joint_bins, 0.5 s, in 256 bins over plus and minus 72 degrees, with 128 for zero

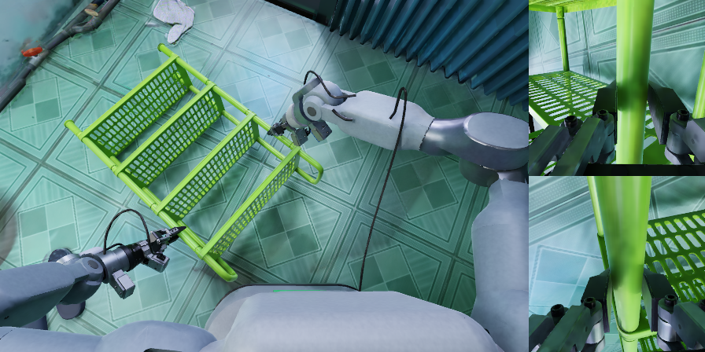R joints 12 73 -74 68 -81 43 -4, 552 75 218, 14 42 -90, -70 68 22, 23. L joints 101 15 14 -103 32 -11 -38, 221 357 225, 42 -58 -70, -58 42 -70, 23. Camera 159 103 1103, 26 0 -97, -1 -100 0

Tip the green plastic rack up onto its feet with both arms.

136 110 118 146 148 119 117 0 126 125 114 130 136 118 137 0
